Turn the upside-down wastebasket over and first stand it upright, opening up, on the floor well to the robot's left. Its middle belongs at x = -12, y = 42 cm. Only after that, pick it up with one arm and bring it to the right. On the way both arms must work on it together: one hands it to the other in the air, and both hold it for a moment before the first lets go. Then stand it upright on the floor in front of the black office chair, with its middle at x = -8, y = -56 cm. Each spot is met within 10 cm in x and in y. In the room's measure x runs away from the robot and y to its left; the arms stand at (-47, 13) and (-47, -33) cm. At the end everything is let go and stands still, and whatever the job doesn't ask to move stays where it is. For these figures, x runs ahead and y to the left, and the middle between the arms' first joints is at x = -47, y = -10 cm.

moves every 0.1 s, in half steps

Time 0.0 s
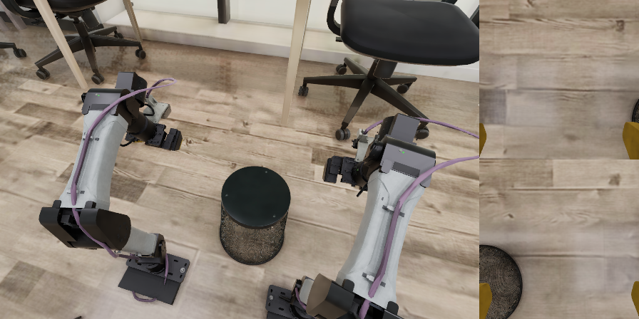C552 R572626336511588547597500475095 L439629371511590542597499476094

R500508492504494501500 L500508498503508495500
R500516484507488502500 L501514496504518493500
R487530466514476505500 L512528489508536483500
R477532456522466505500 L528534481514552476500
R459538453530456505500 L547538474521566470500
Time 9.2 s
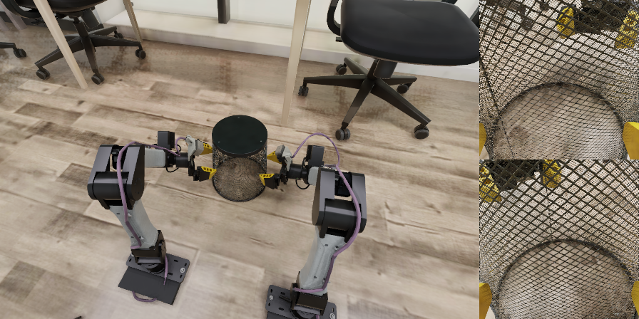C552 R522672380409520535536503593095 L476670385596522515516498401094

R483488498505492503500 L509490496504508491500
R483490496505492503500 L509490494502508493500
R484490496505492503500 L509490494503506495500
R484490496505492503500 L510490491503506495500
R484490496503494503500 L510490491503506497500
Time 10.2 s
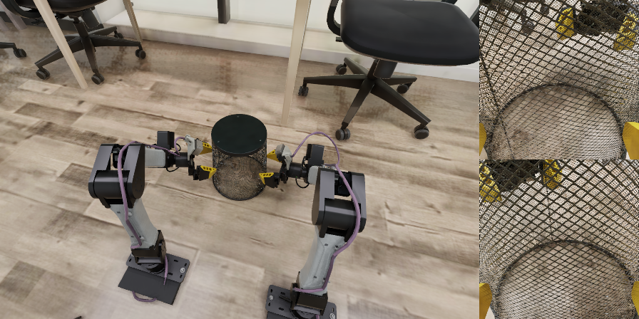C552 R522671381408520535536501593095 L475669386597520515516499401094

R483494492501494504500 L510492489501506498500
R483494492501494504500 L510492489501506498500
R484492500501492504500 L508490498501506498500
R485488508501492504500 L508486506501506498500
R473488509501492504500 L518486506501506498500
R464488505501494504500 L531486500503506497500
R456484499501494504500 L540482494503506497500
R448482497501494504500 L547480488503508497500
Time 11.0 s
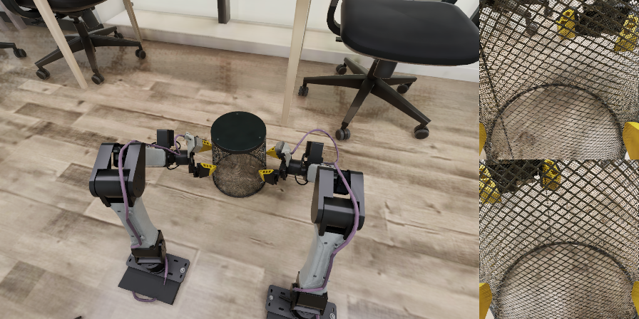C552 R522669384408519536536500593095 L475668389597519517518498402094

R446476491499492502500 L549472483504508499500
R443470488497492503500 L553464480502510500500
R443454486496490501500 L552450477502512501500
R445440485499490502500 L551440475504512501500
R445414485497488503500 L549422475500514500500
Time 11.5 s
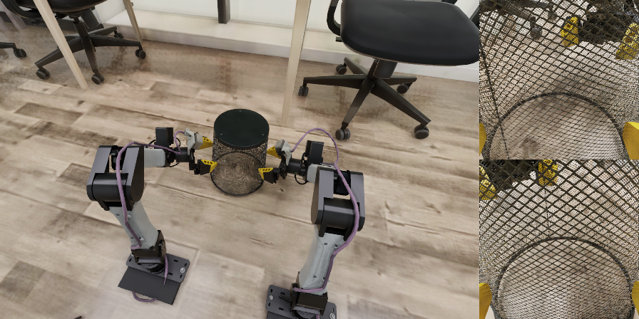C552 R522668385409519537538504592095 L476663389596518519520498402095

R443392488495488505500 L549410475496514499500
R444372489486488510500 L547396476483514496500
R443362486477488514500 L547390472469514493500
R443368486458488523500 L546400470448512488500
R442378484443490529500 L543412466432510482500
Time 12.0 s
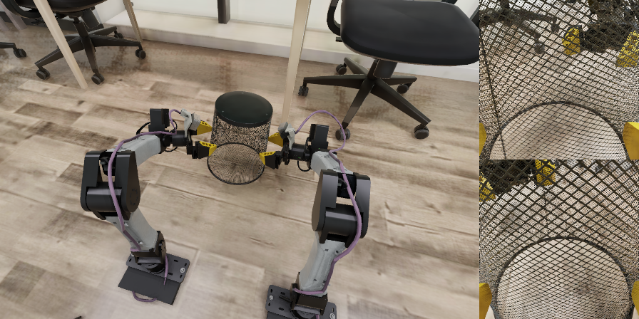C552 R522651388408518536539517591095 L476645393596517520522487403095

R442398482433492536500 L542430463418508477500
R442412482425494539500 L544436462415506474500
R441424486425498538500 L543438464419506473500
R442430490429500537500 L544436468425504472500
R442444490430502534500 L544448468427502473500
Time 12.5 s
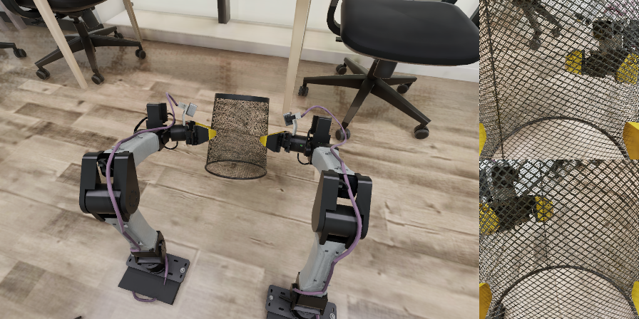C552 R521643390408513537537563568095 L476640395596515524528439426095

R440456490432504532500 L544462468426502475500
R438476491429504528500 L544478470426502477500
R438490493428504526500 L545490472427500479500
R436514493428504524500 L545514474428500483500
R436536491425504523500 L546534476426498486500
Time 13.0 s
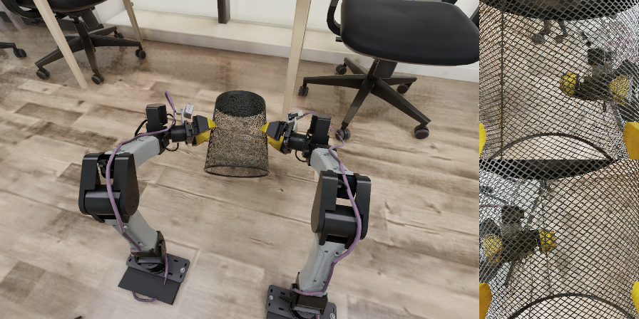C552 R522644394412516545532590531095 L475642397594516531527410465095

R435566489429502520500 L546560478431498489500
R433594488429500520500 L548588480432500490500
R434608484436498516500 L550598479443504494500
R433606480446496516500 L552590479453506493500
R432582476464490513500 L552564477474510494500
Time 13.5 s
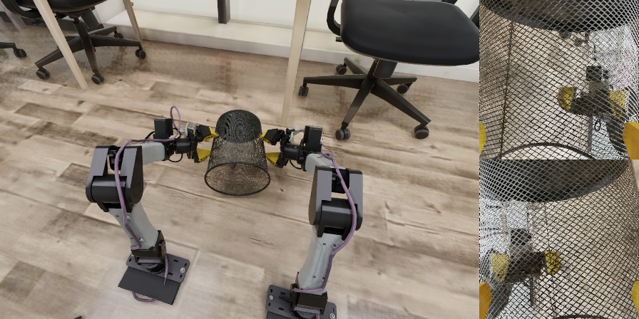C552 R522663396416527548528596494095 L474663398590527534526404506095

R432560476477486514500 L552544477488512493500
R450538473487484514500 L536522479498516492500
R468526471493482512500 L517510479502518491500
R494512468493480512500 L491496480504520491500
R520506466493480512500 L465490482504520493500
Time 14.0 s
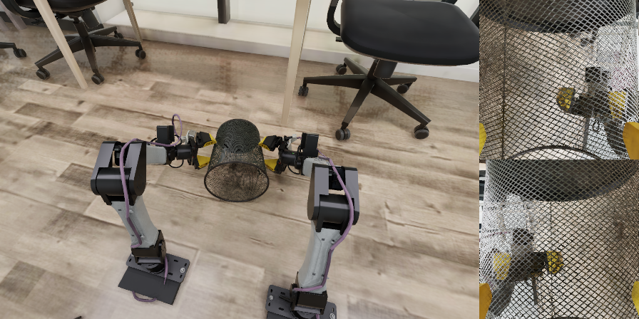C552 R521669395414527544526596491095 L473670397591527531525404510095

R522508472490486511500 L472488486502516493500
R527508483491496506500 L482488492505510497500
R530510497494504501500 L491494496
R530508505496508499500 L490496502
R529508507498510499500 L489496507
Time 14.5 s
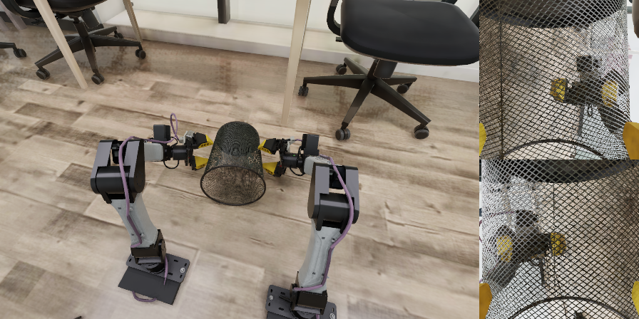C552 R520669391410524535522597490095 L471669395594523524522403508095

R529508509497510497500 L490496509503496503500
R527508510497510497500 L490496511503496503500
R525510510497510497500 L490498511503494505500
R519510510497508497500 L490502511503494505500
R517510508497508497500 L492504508501494506500
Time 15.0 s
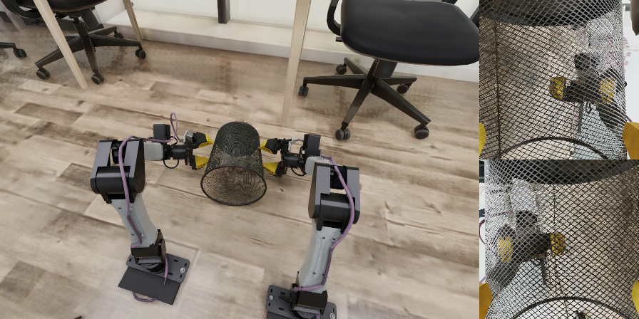C552 R521669391410523536521597489095 L471668395595522523521403508095

R512510507497506497500 L492504508501494506500
R508508506499506496500 L492504508501494506500
R503508505 L494502508501494504500
R503506505 L496502507
R502504501 L497500505
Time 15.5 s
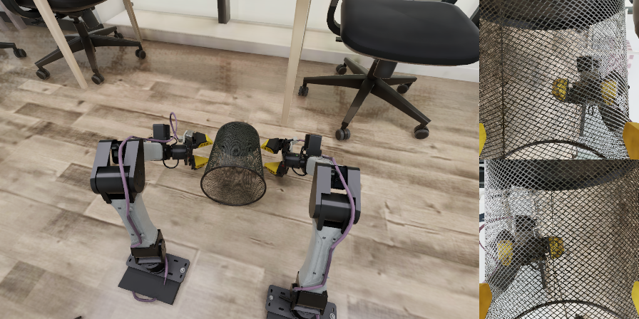C552 R522670392411525538522597488095 L471668396594524525523403508095

R500504500
hold
hold
R499502496
R499504496
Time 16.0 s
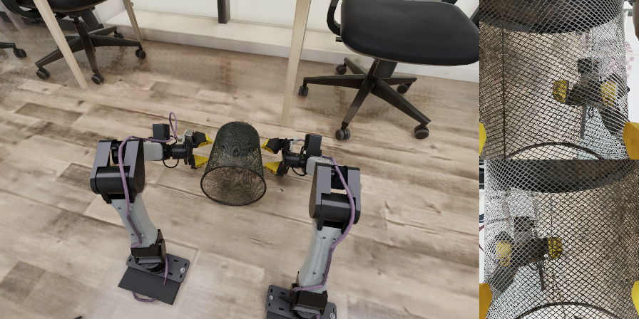C552 R523670392411525539522597489095 L470668396593524526523403507095

R499502496 L501498496
L501500496
L501500496
L501504496
L501504496
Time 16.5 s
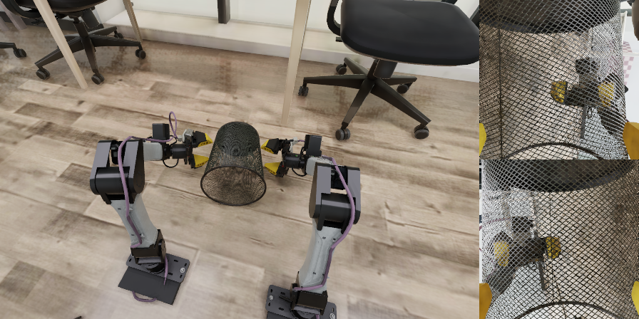C552 R522670392411525539522597488095 L470668396593524526523403507095

L501504496
hold
hold
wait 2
R524490496 L483488490509504504500
R548482492 L464476478518506506500
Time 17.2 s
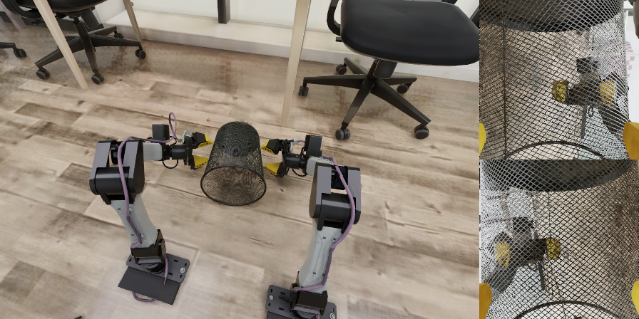C552 R524671391411526539522597487095 L469668395593525527524403507095

R572458484501502489500 L450456459549514514500
R582436475507502480500 L451438444579522519500
R568422460508504467495 L467432428601526526500
R554416445508506457495 L481436418611526530500
R542408438507510447495 L495446415614522533493
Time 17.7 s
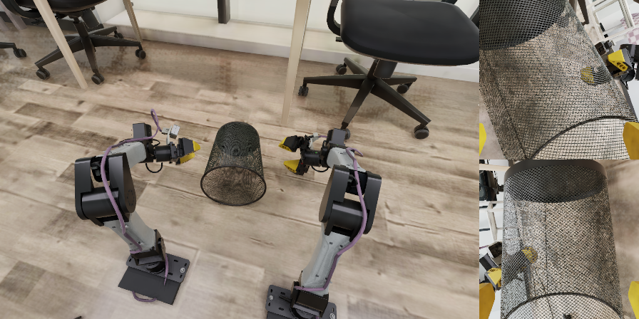C552 R539663388417535544533594487091 L460658387591525532536414464095

R538404439510512440500 L502456417612516536493
R534408440509514436500 L506460426613510540494
R535414442508516432500 L507458438617506545500
R533418442507518430495 L510458448616500551500
R533420442507520430495 L512462456613494556500
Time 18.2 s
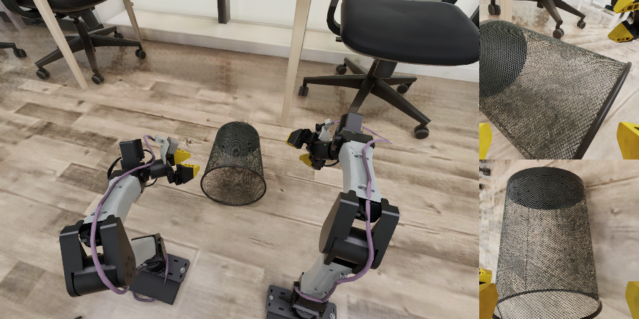C552 R546644377442561555567574489085 L462648367587521545549476416086

R526418440507520430495 L518466458608490559495
R522416441507520430500 L523470461604488562495
R520416439507520430500 L527474466600484568495
R521416437507522430500 L528480470596480571500
R518418434508524432495 L531488478591476574500
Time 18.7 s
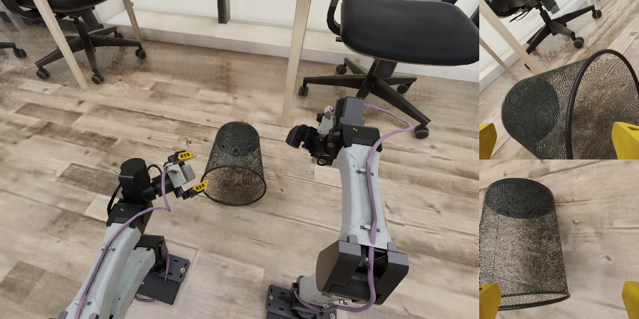C552 R546628366476574562590542485081 L471639353580513558543554428080

R516416432508524434495 L529502484586468577500
R511416431508524440500 L534514497583462582500
R509416430509524444500 L534518512584456586500
R507432436506522457500 L527522534576454580500
R506446443505520470500 L526514547569458569500
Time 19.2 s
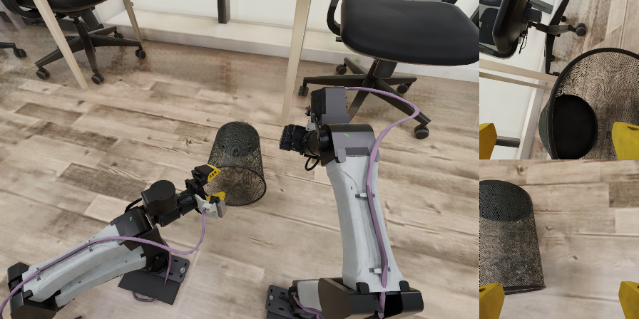C552 R542615356503574567598512482077 L487643344574518565508594466080

R514464459504518483500 L504498550551462545500
R518474473503516489500 L488478542536470520500
R518478483504512493500 L484468527523480502500
R512476489505510497500 L490474517514486499500
R508476492508506498500 L494480510510492498500
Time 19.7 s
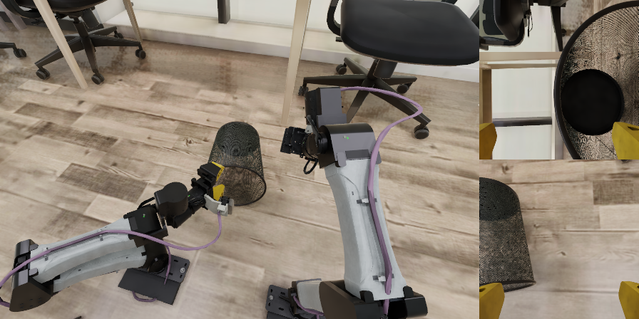C552 R543613352511575565597506477077 L486643350562516577497598483080

R506476492508506498500 L498488507506494499500
R505482495506504499500 L501492504
R503484495506504499500 L502496501
R501490496
R501496498
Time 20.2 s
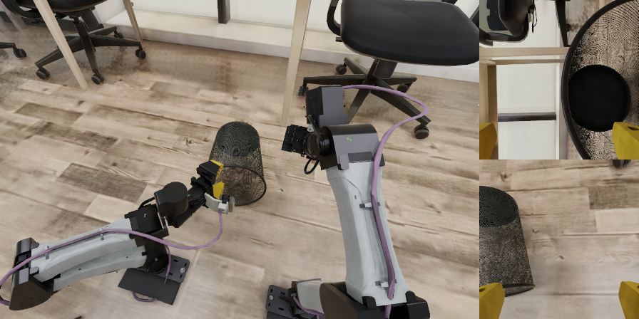C552 R544610352513573567597506475077 L486642350560513579498599485080

hold
hold
R499504502
R499504502
R500504502
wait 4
L505504513
L511508528496500499500
L527510549
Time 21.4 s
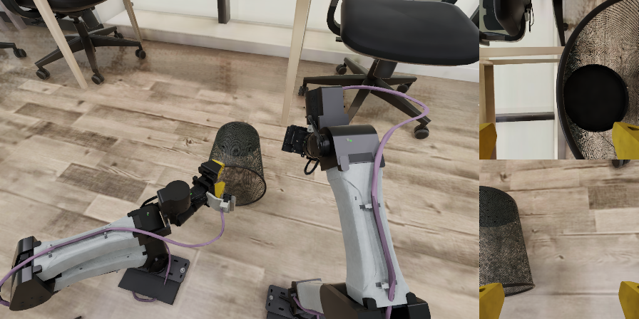C552 R544611351513573567596506474077 L487644353559516579496598483080

L538506562497502495500
L552494567499506490500
L558474568506506484500
L554454559510508481500
L547446546514506480500
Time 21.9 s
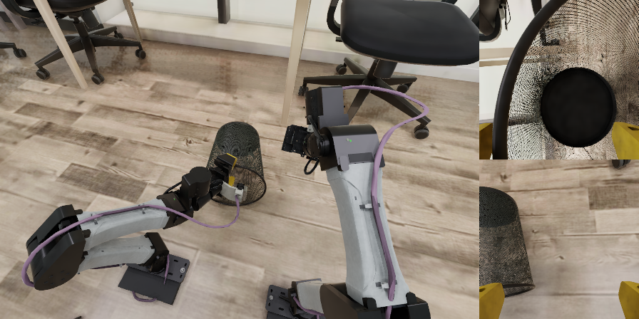C552 R544611352513573567596506474077 L495653366558525578491597476080

L528444530514504482460
L517454516511504485460
L506464509508502490460
L504470507506502492460
L502474508505500495469
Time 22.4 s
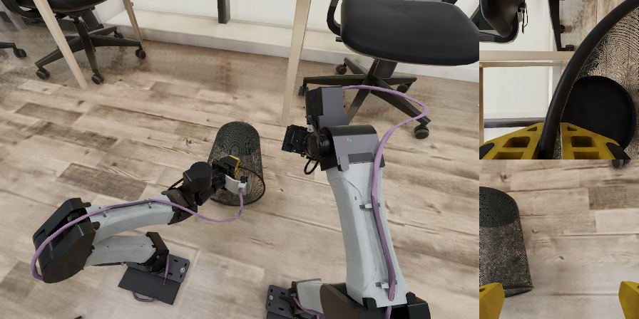C552 R544611352513573567596506474077 L498648368561517578498598480008

L499490504502500500492
L499490504501500498493
L499490504501500498493
L499490504501500498493
L500490502
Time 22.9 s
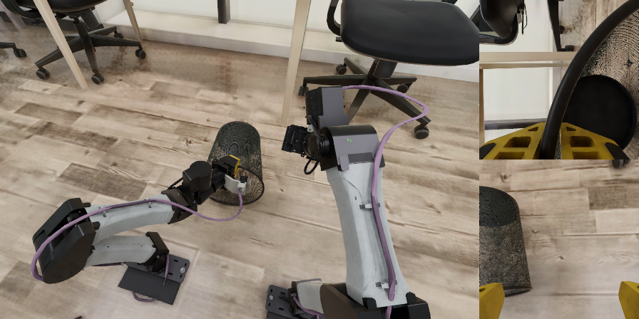C552 R544611352513573567596506474077 L498648368561517577497598481008

L500490502
L500492502
L500492502
L500492500
L500492500
L500492500
L500492500
L500492500
L500492500
L500492500
L500492500
L500494500
L500472500500500498493
L500450502496500499493
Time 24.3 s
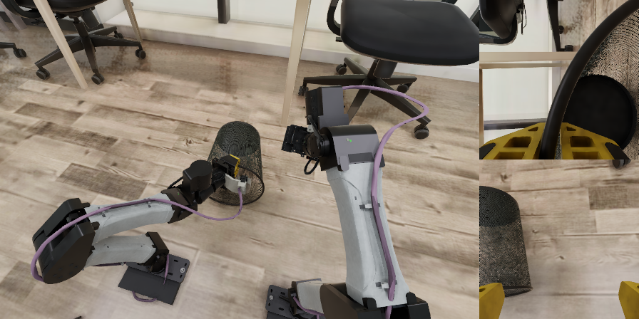C552 R544611352513573567596506475077 L498647369561518577497598480008

L491410513487492499493
L479376524481486499493
L457366544470472497493
L438382557461462500493
L422432565449454503493
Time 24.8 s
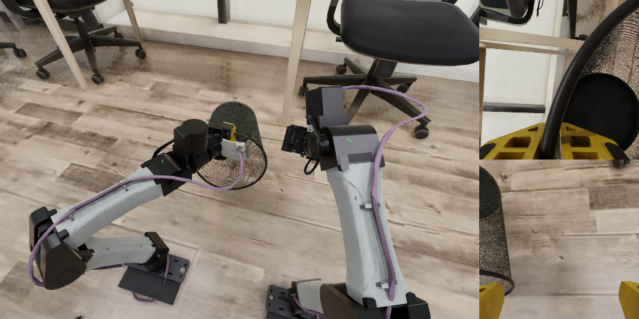C552 R544611352513573567596506475077 L494615377552522582508595469008

L413484572439450505493
L404522568433448503493
L400530560434446498493
L394524554438446491493
L392516548445444485493
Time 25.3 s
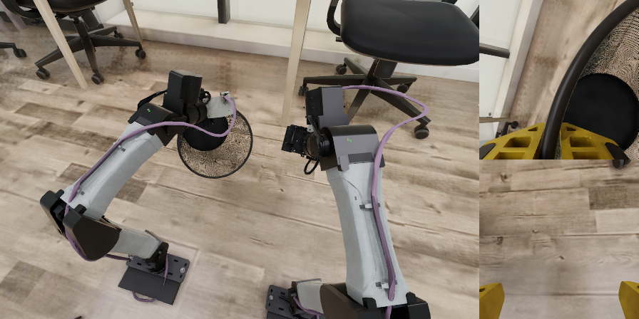C552 R544611352513573567596506475077 L475609393525549584528579445008

L387520543450444480493
L390528538450446475493
L389540532451446471493
L388544528453446469493
L386550521456446466493
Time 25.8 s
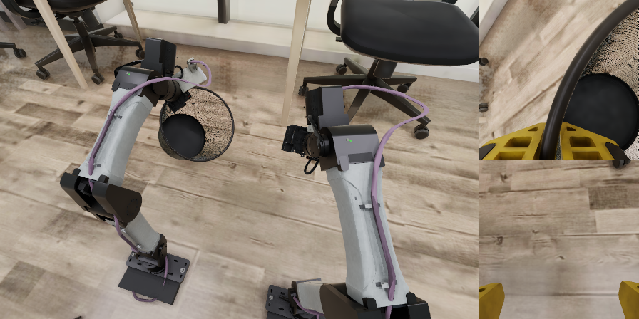C552 R544611352513573567596506475077 L450608405503565576562559448008

L384552515460446463493
L382558507463446460493
L383562503466444457493
L382566497472444453493
L381568493476444453493
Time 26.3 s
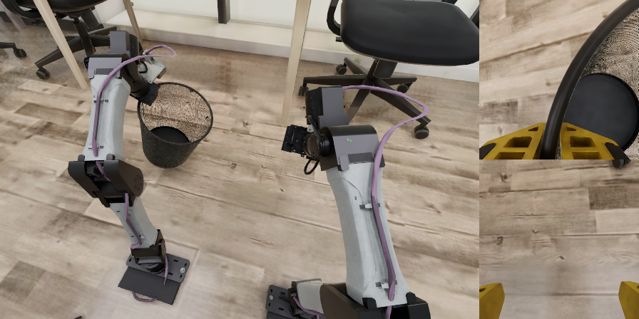C552 R544611352513573567596506475077 L422614408490576565589535472008

L379570487480444452493
L379568485484444453493
L381568478490444453493
L382568474495442454493
L382568466497442457493
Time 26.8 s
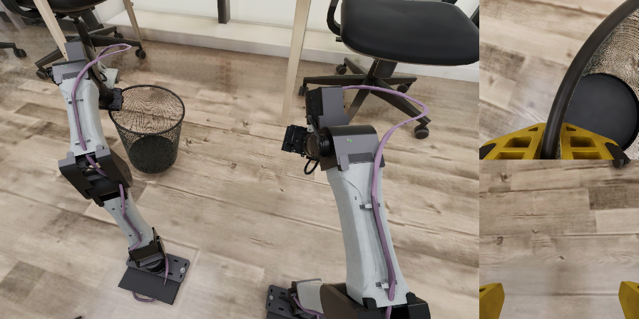C552 R544611352513573567596506475077 L392622404482580557598513512008

L382568464500442461493
L381560460502442467493
L379552454503442472493
L396560456502450477493
L411572457501456481493
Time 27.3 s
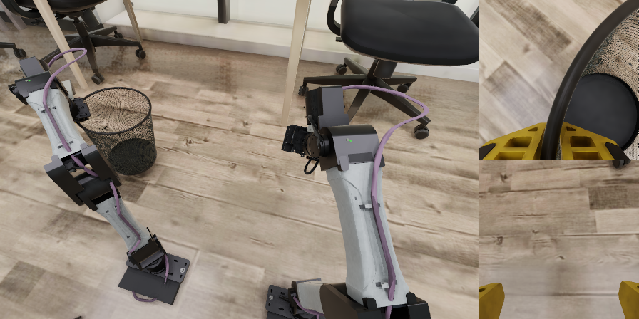C552 R544611352513573567596506475077 L364628393470581551587501549008

L452586475498472484493
L485584489497486488493
L506564499503494489493
L513542503508498490493
L515514502511500493493
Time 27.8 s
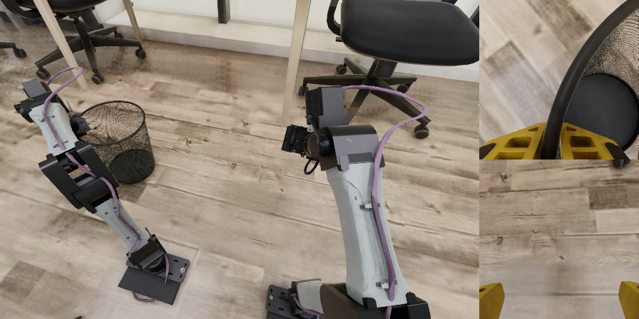C552 R544611352513573567596506475077 L359642391469583546581498558008

L515508500507502494493
L516508500504502493540
L518510498502502491540
L519512493499502490540
L524524488495502489530
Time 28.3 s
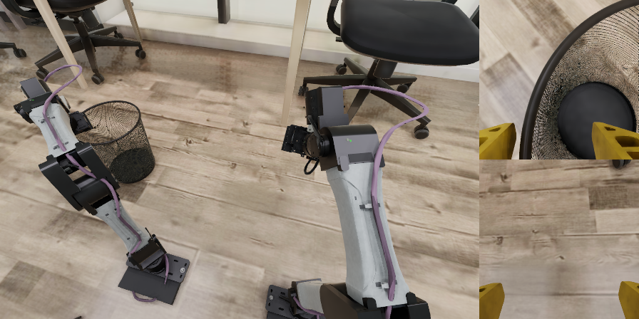C552 R544611352513573567596506475077 L358640393468580552582495558059

L521530486491502488523
L515528486491502490509
L510520489492500494500
L506516492493500496500
L505514495495500497500
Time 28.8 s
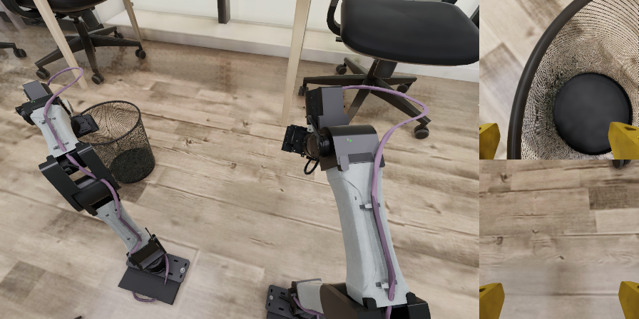C552 R544611352513573567596506475077 L361642391472582550582493557075

L505494486
L510476481
L518446466
L524416455
L522404455503500505500
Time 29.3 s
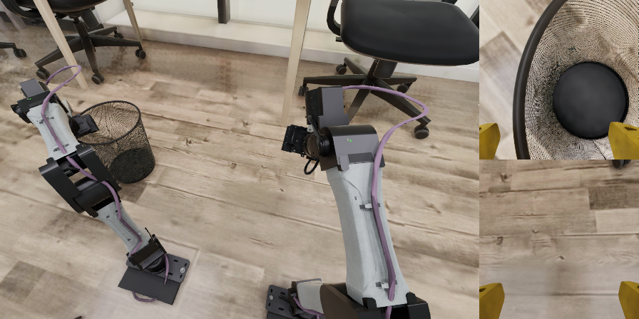C552 R544611352513573567596506475077 L364638387473584548581493558075

L521410460503500505500
L516448473
L508478483
L502494491
L499492496
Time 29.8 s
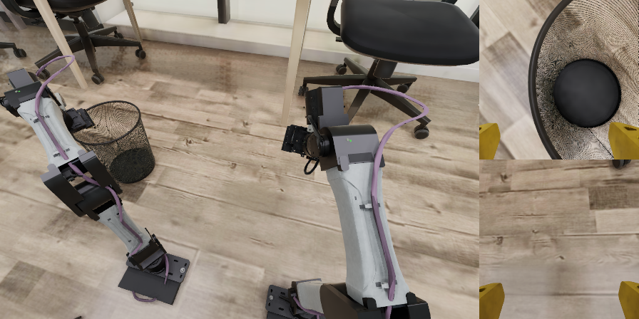C552 R544611352513573567596506475077 L366630382473584548581493558075

L496488499
L494488500
L494488501
L495490503
L497494503
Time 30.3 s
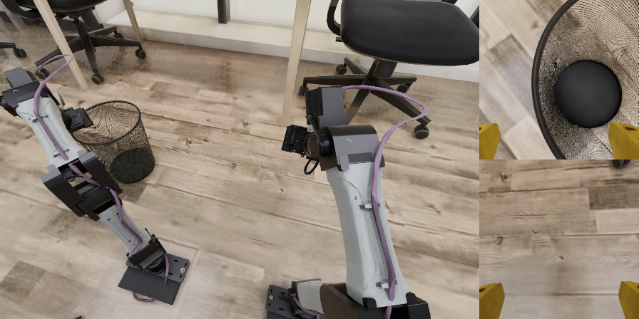C552 R544611352513573567596506475077 L366628382472583548581494558075

hold
L499504502
L498504500
L500504500
L500504500
L500504500
L500504500
L500504502
L500504502
L500504502
L489502497
L477500491
L460512496501500498500
L452524504
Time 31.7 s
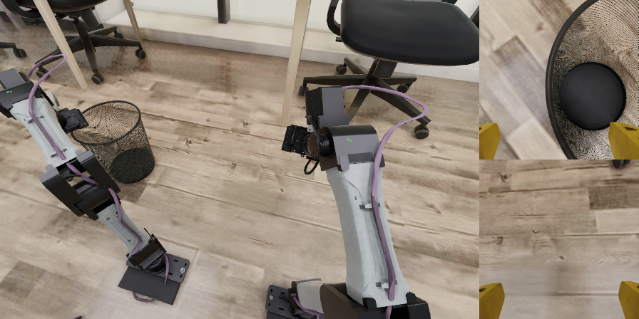C552 R544611352513573567596506475077 L362629381472583548581493559075

L458544523
L467552539504504501500
L473562548504504501500
L473566550
L474554546
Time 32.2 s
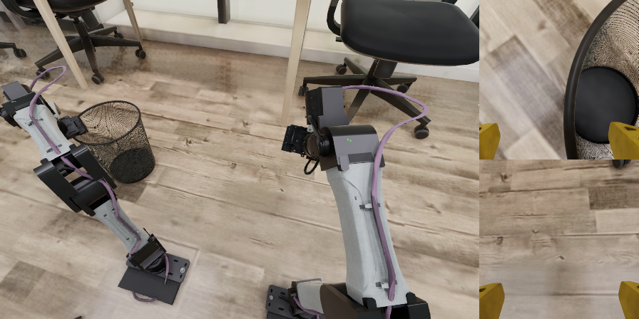C552 R544611352513573567596506475077 L355641385474584548580492559075

L480542542505502503500
L489522532505502505460
L496510524505502503460
L500506516502502501460
L501506512500500502464
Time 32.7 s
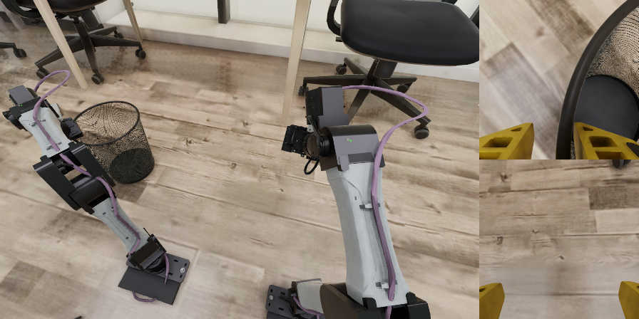C552 R544611352513573567596506475077 L353644389473582550581492558018

L500506508500500500474
L500508506498500500492
L500508506498500500492
L500508506498500500492
L501488504501500496492
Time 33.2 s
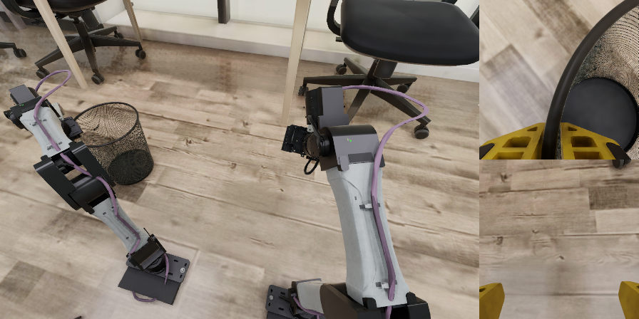C552 R544611352513573567596506475077 L354644389473582550582492557009

L501468504504500493492
L527432501506504492492
L555398496506510492492
L599386492509518494492
L634390493511526495492
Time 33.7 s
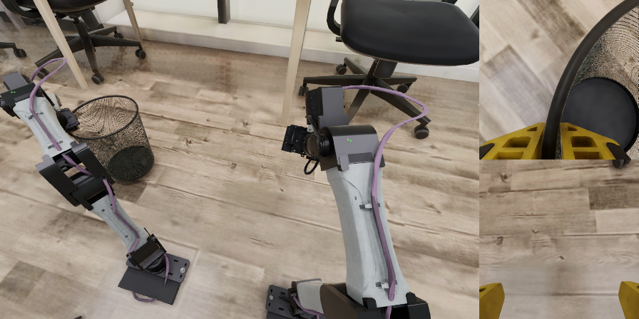C552 R544611352513573567596506475077 L358634390476584549583492555009

L666430487509532494492
L680446479508536492492
L679454475511536493492
L671456482513534495492
L663462486516532496492
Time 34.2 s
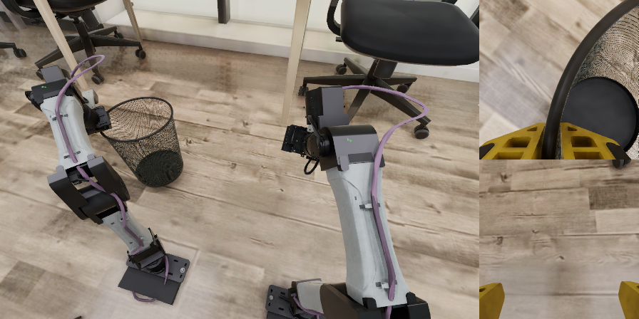C552 R544611352513573567596506475077 L391631387490585551594491534009

L660464488516530496492
L656464488516526496492
L650462489516524496492
L645462488516520496492
L644464489513520495492
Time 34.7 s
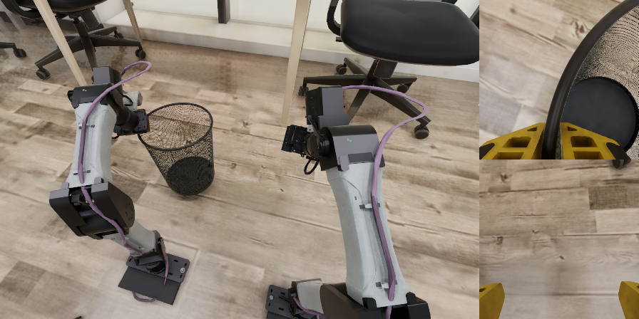C552 R544611352513573567596506475077 L424630385503585552599490510009

L642466489513518495492
L639468488513516493492
L639472486513514493492
L637470486512514491492
L635466489514514490492
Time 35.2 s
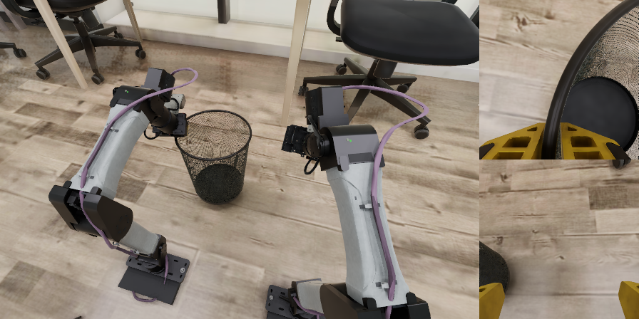C552 R544611352513573567596506475077 L452630383513586550599491491009

L637466494514512490492
L635466503514512488492
L632460508514512488492
L606454510515506486492
L581450510515502486492
